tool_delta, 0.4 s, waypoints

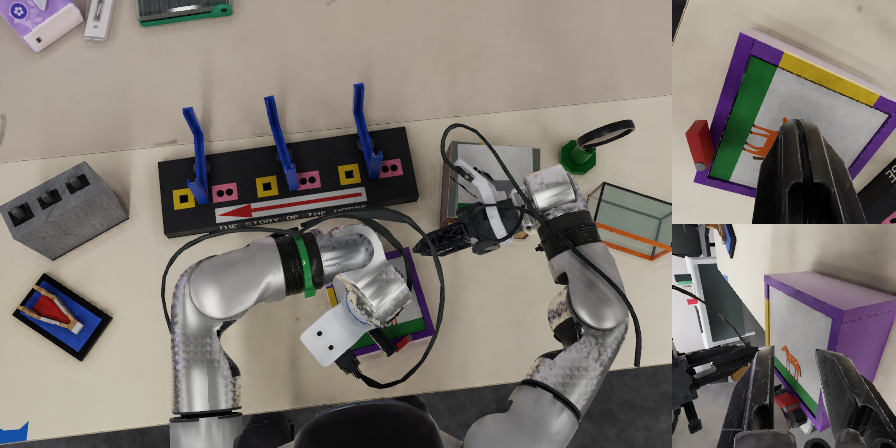R 115 855 213, -86 45 -24, 44 89 13, 23. L 30 862 128, -9 100 -1, -64 -5 76, 0. Camera 958, 0 96 28, 100 0 0

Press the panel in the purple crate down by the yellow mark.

R500498500501500501499 L500514503485506522500
